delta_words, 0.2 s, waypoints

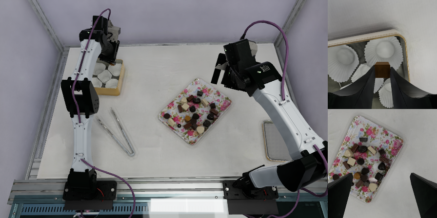R 215 690 498, 9 72 68, 96 11 -24, 87. L -263 853 739, 10 87 48, 97 2 -25, 21. Camera 948, -2 87 49, 100 2 0

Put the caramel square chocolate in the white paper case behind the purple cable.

R right 0 L right 3 down 18 away 5 tipaway 1 close 6
